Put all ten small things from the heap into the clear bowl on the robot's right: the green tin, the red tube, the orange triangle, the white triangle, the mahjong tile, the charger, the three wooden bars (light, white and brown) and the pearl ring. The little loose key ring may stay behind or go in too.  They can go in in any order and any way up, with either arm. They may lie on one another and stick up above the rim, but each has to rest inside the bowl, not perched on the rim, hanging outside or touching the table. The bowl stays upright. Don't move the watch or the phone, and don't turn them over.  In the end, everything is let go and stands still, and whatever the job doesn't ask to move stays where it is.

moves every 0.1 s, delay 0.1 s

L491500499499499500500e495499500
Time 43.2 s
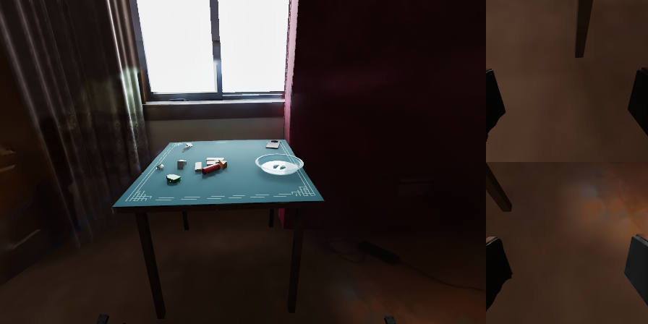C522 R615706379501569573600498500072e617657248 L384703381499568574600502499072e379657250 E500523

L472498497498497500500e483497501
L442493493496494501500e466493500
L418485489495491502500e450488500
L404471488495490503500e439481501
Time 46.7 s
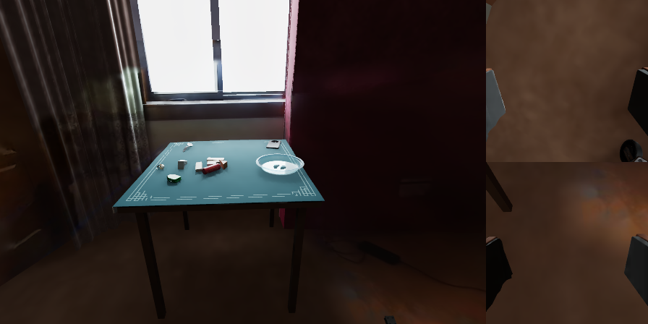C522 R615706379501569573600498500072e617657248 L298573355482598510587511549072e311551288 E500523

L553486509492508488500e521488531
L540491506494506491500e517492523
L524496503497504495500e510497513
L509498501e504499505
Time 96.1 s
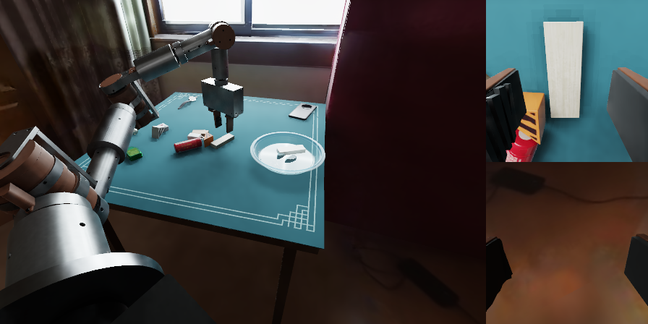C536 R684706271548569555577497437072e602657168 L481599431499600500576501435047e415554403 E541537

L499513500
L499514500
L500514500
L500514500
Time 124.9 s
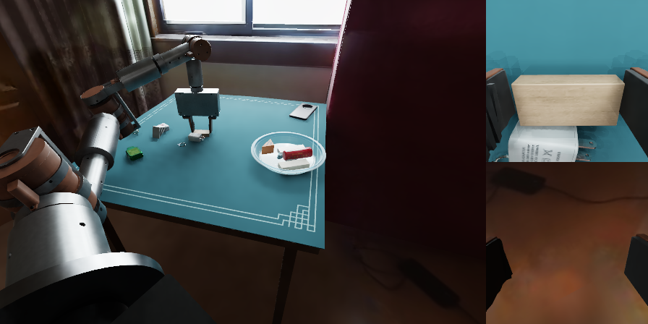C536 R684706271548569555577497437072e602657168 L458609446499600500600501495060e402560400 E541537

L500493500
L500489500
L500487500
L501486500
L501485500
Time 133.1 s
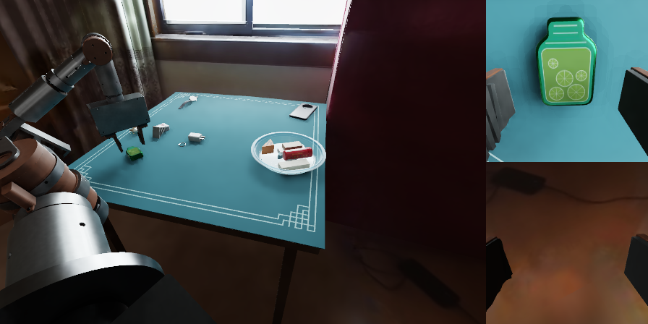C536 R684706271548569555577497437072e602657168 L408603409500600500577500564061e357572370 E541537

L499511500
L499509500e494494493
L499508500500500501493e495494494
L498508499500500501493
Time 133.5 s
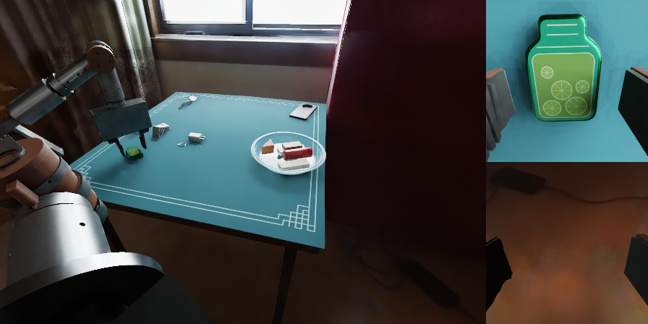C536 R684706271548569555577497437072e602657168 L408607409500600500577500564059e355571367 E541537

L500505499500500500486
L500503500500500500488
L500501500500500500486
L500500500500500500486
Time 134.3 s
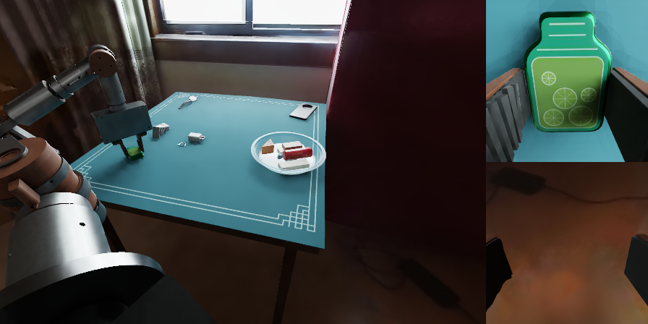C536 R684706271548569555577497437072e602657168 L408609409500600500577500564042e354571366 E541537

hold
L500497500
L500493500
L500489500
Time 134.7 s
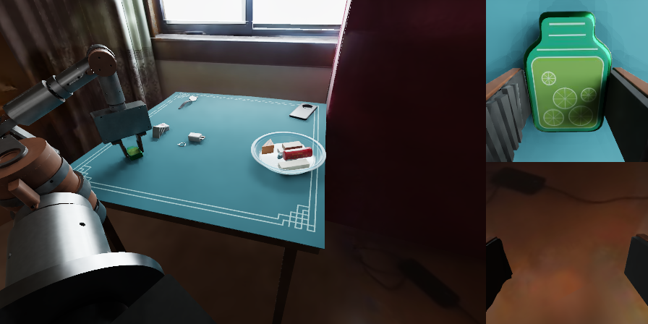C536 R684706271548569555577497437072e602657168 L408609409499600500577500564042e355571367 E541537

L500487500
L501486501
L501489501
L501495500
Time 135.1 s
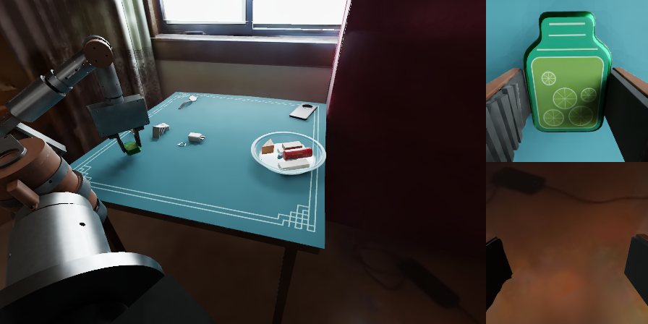C536 R684706271548569555577497437072e602657168 L407604409499600500577501564042e356571369 E541537

hold
hold
hold
L505500502e503499504
L519499508500501499490e512497514
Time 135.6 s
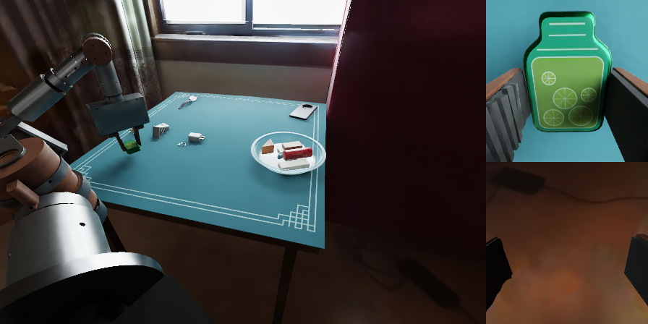C536 R684706271548569555577497437072e602657168 L408603409499600500577500564042e358570370 E541537

L537497514499503499490e523493526
L555496517499504499490e536489536
L571495517499505498490e547487542
L583493514499506498490e559484544
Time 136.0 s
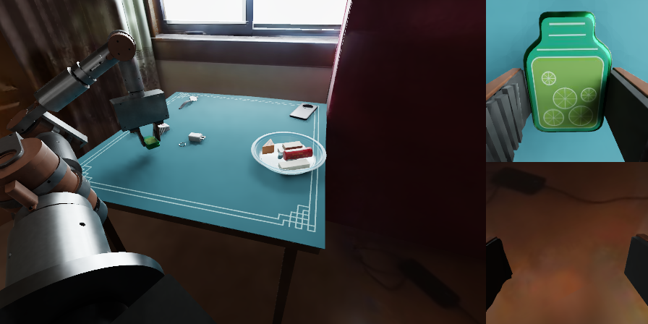C536 R684706271548569555577497437072e602657168 L426602415501600499579500561042e369567382 E541537

L592493509499506499490e569481542
L599496500499506500490e578480537
L601494491500506501490e584478530
L600495482500506502490e586478521
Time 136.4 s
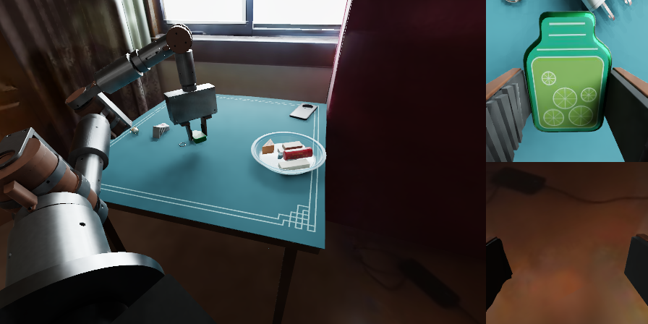C536 R684706270548569555577497437072e602657168 L465599418503600498584499555042e398560398 E541537

L594496475501505502490e583478511
L584497470501505502490e577480502
L572499468501504502490e568483496
L559500470502503501490e556487493
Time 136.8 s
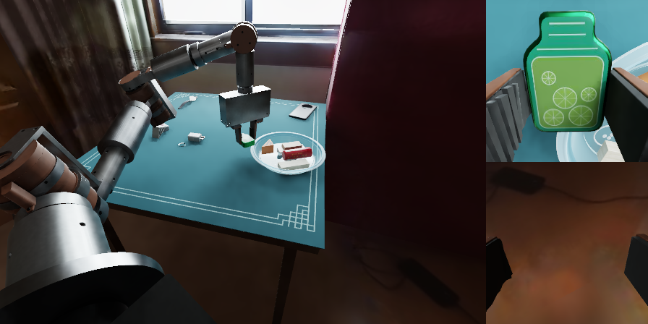C536 R684706270548569555577497437072e602657168 L504598408500600498587501549042e430552403 E541537

L542500476502502501490e541491492
L524500485e524494495
L509500494e509498498
hold
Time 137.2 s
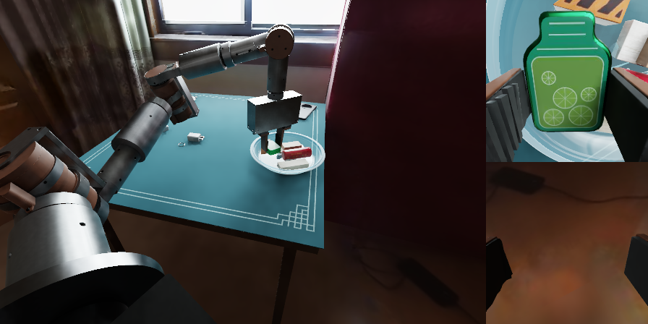C536 R684706270548569555577497437072e602657168 L519598399499600500588501547042e446548401 E541537

hold
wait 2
L500506500
L500512500
L500514500500501500490
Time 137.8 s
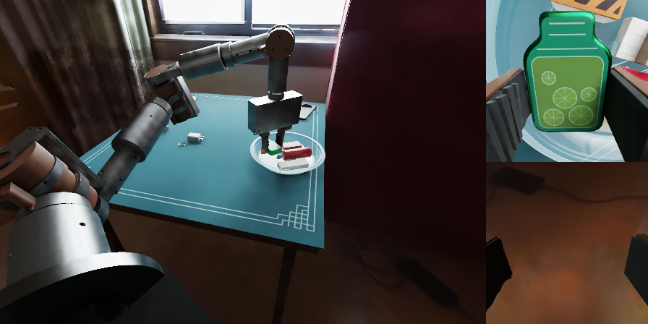C536 R684706270548569555577497437072e602657168 L520599399500600500588500547042e447548401 E541537

L500513500
L500512500
L500511500
L500506500
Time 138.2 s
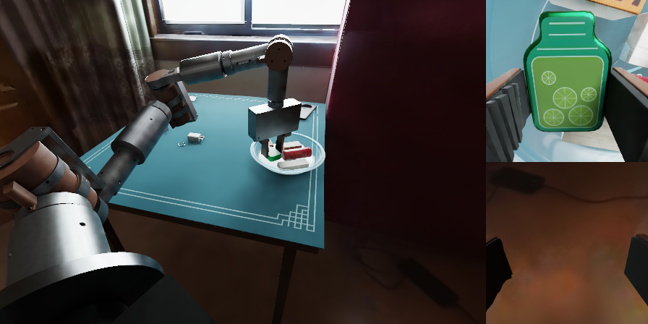C536 R684706270548569555577497437072e602657168 L520604399500600500588500547042e446551401 E541537

L500504500
L500505500
L499504500500500500514
L499502500500500500507
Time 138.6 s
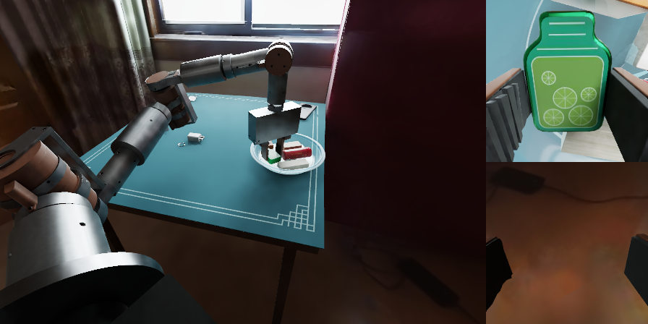C536 R684706270548569555577497437072e602657168 L520606399500600500589500546046e446552401 E541537

hold
hold
hold
hold
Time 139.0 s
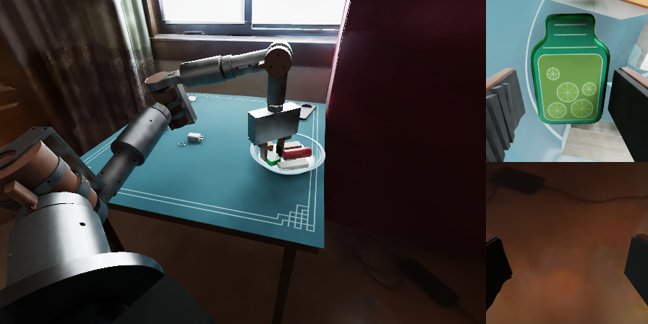C536 R684706270548569555577497437072e602657168 L520606399500600500589500546049e445552402 E541537

hold
L500494500
L500488500
L501485500
L501485500
L500488500
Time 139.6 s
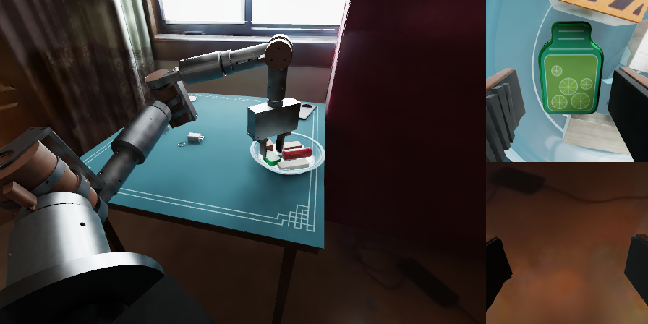C536 R684706270548569555577497437072e602657168 L519602400499600500588500547049e446550401 E541537

L500492500
L501495500
L500498500
hold
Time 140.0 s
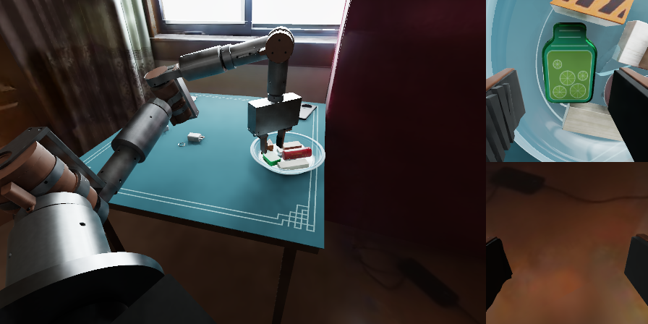C536 R684706270548569555577497437072e602657168 L519600400500600500588500547049e446549401 E541537

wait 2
L496498508e495501501
L482494529501498498500e481503504
L460489555503495497500e461506507
L434485576503492497500e445509507
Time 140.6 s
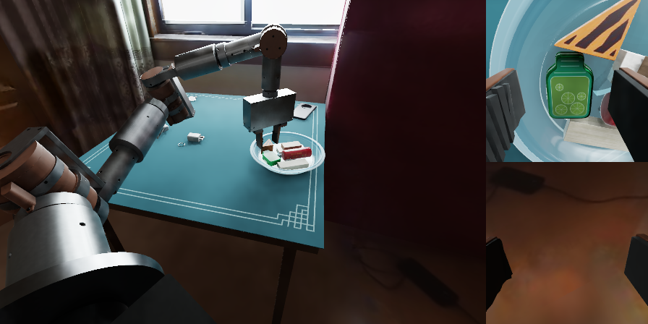C536 R684706270548569555577497437072e602657168 L514598408501600501588498548049e440550402 E541537

L409485585503489498500e433512504
L384489583503487499500e425515498
L364494571501486500500e420518491
L352500552499486500500e421520483
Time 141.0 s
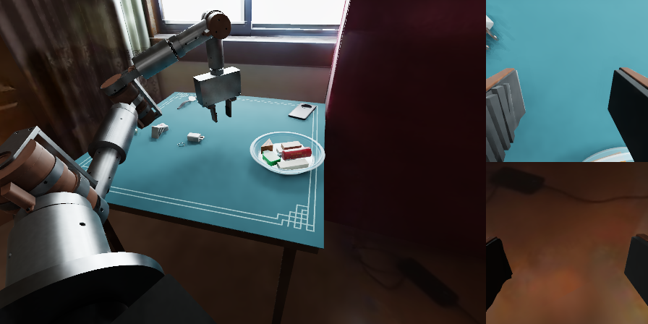C536 R684706270548569555577497437072e602657168 L471592442502600506580495560049e412555402 E541537

L350506531498486500500e425521477
L359511510497487501500e434520473
L381512494496489501500e447517473
L411511488496491500500e462513477
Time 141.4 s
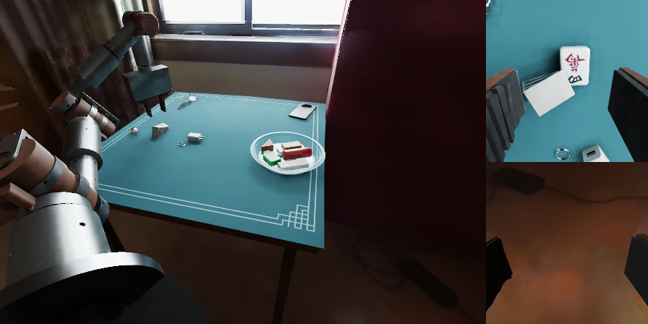C536 R684706271548569555577497437072e602657168 L410595452499600503567498574049e384563392 E541537

L448507490497495500500e478508486
L480503495e491504494
L496501499
hold
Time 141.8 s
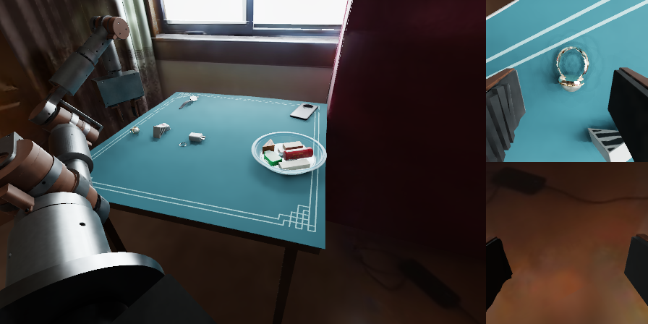C536 R684706270548569555577497437072e602657168 L391597448499600499563501578049e375566387 E541537

hold
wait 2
L501506501501503499500
L502511501501507499500
L501513500500508500500
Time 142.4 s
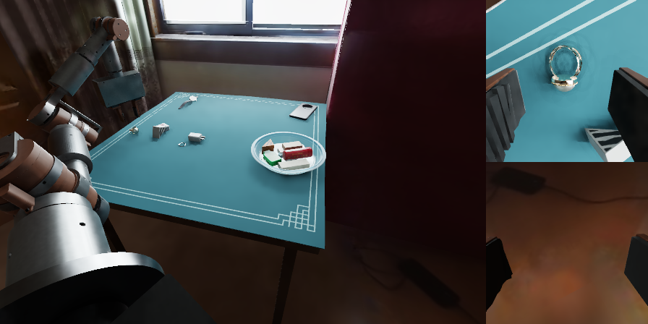C536 R684706270548569555577497437072e602657168 L392598449500600501566499575049e374566386 E541537

L501514500500504500500
L500515500
L498515499
L499514499
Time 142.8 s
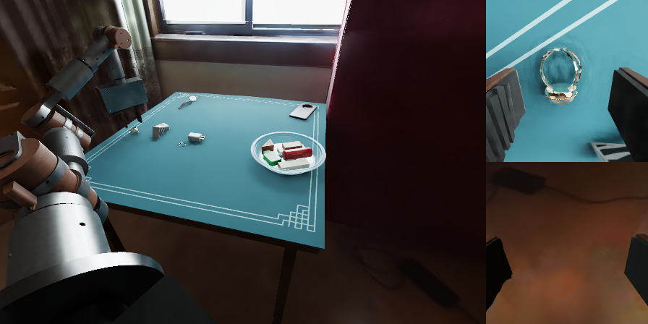C536 R684706270548569555577497437072e602657168 L393604449501600501570499571049e371567384 E541537

L499509499
L499507499499500501495
L500507500499500501495
L500505500500500500490
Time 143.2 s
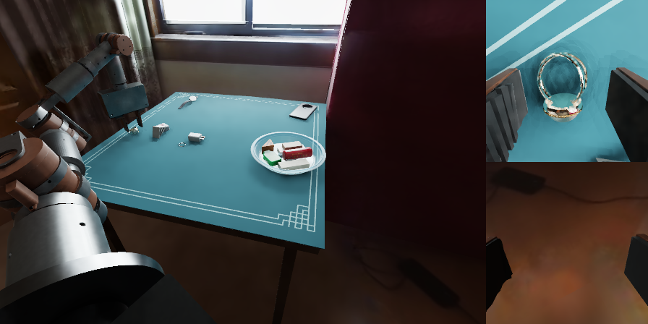C536 R684706270548569555577497437072e602657168 L392608449500600500570500571045e370567383 E541537

L499503500500500500490
L499501500500500500490
L500500500500500500490
L500500500500499500490
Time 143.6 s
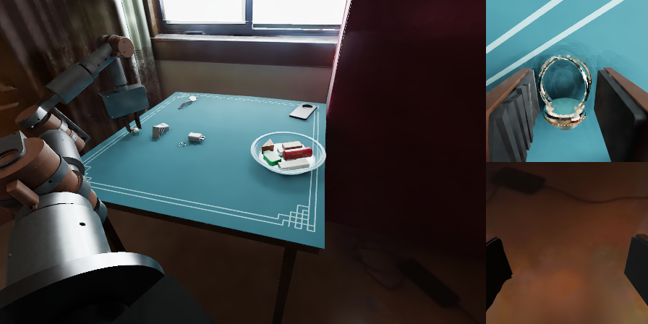C536 R684706270548569555577497437072e602657168 L392609449500600500570500571030e369567383 E541537

L500500500500499500490
L500500500500500500490
L500500500500500500495
L500500500500500500495
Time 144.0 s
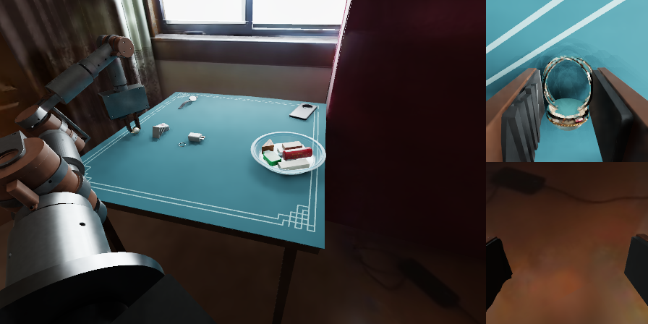C536 R684706270548569555577497437072e602657168 L392609449500600500570500572026e369567383 E541537

L500500500500500500495
L500500500500500500505
L500497500
L500494500
L501489500
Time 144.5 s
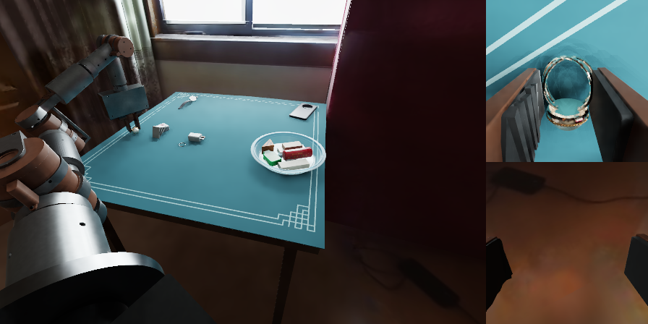C536 R684706270548569555577497437072e602657168 L392609449500600500569500572026e370567383 E541537

L501486500
L501486501
L501486501
L501486500
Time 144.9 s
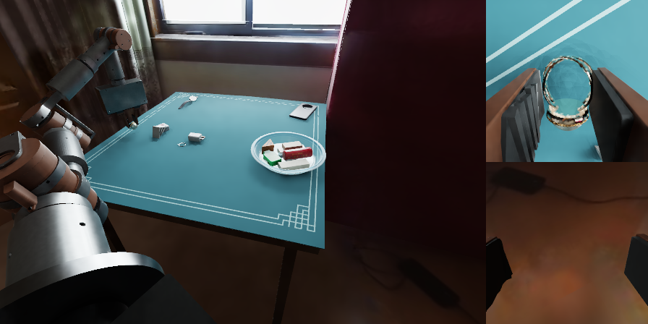C536 R684706270548569555577497437072e602657168 L392603449499600500569501572026e372567384 E541537

L501486500
L500491501
L501496501
hold
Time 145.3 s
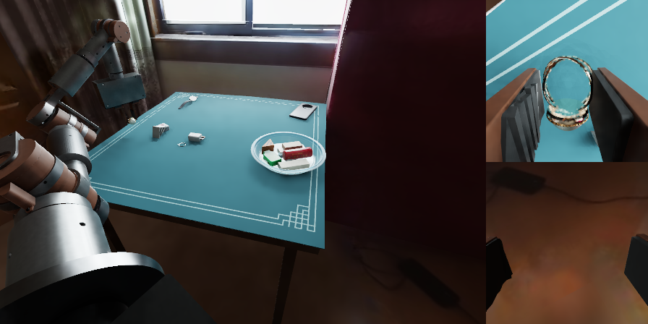C536 R684706270548569555577497437072e602657168 L392599449500600500569500572026e374566386 E541537

hold
hold
L508499502500503500500e503499502
L532495507501511500500e513495509
L563491511503521500500e527491517
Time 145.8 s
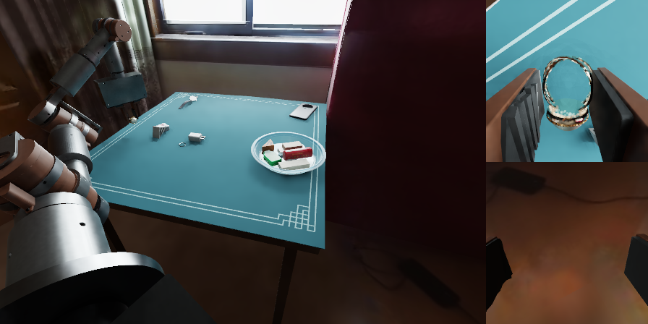C536 R684706271548569555577497437072e602657168 L395598450500600500572500569026e376565388 E541537

L593487509504530500500e540487523
L616487501504538500500e553483526
L632487488504544500500e564481525
L640490469503547501500e573480521
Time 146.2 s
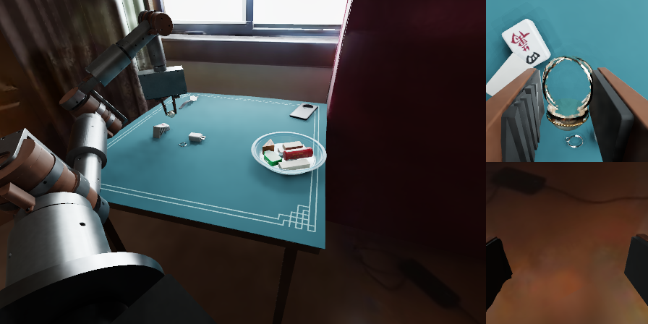C536 R684706270548569555577497437072e602657168 L437593452502600506596496527026e394559397 E541537

L641495449501549502500e578480515
L632500432500550502500e580480508
L617505419500548503500e578483500
L597509413500544504500e573486494
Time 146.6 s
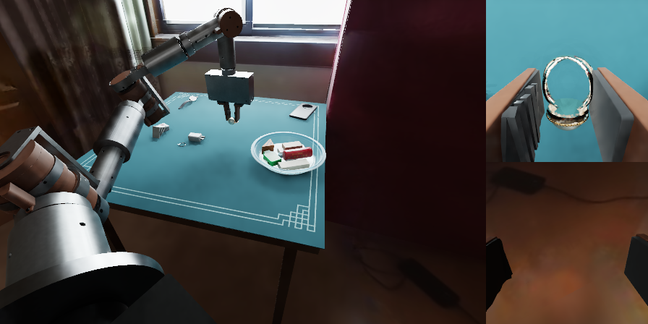C536 R684706270548569555577497437072e602657168 L495592430504600504590498455026e426551403 E541537

L577511414499539504500e565488489
L555512424498532503500e553491487
L536510442498523503500e539494489
L519506466499513502500e523496492
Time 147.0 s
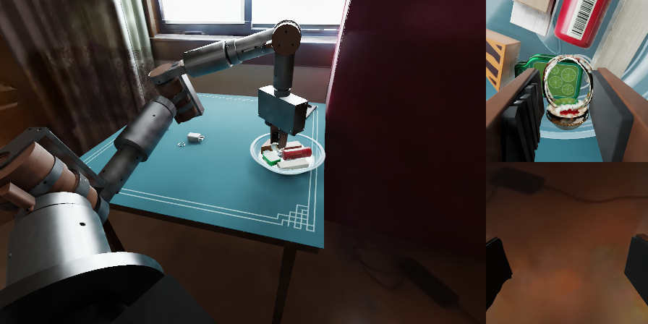C536 R684706270548569555577497437072e602657168 L525596396501600501554500416026e451547399 E541537

L507502487500505501500e509498497
L501501497
hold
hold
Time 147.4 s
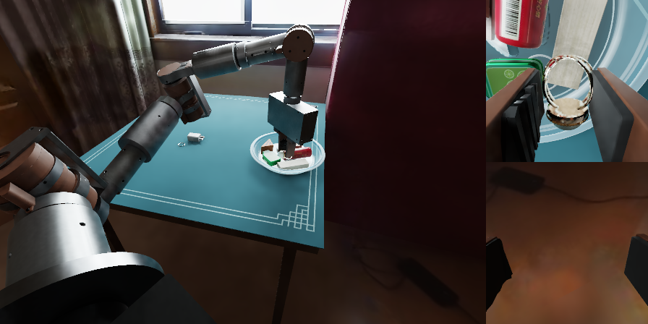C536 R684706270548569555577497437072e602657168 L529597391500600500548500412026e456546398 E541537

hold
L500505501
L500511501
L500512500
L499511500
L499509500
